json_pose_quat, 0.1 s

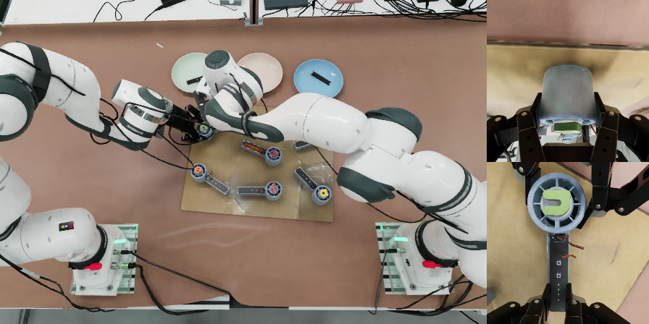R 454 104 54, 0 0 -100, 94 35 0, 20. L 416 195 36, -3 -64 -77, 100 -5 0, 60. Camera -68 26 1037, 34 2 -94, -1 -100 -3
{"right": {"position": [0.454, 0.104, 0.054], "rotation": [0.001, 0.568, 0.823, -0.001], "gripper": 0.020}, "left": {"position": [0.416, 0.195, 0.036], "rotation": [0.235, 0.681, 0.647, -0.249], "gripper": 0.060}}

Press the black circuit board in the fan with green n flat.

{"right": {"position": [0.450, 0.105, 0.054], "rotation": [0.000, 0.567, 0.824, -0.001], "gripper": 0.000}, "left": {"position": [0.414, 0.196, 0.029], "rotation": [0.233, 0.683, 0.646, -0.249], "gripper": 0.019}}
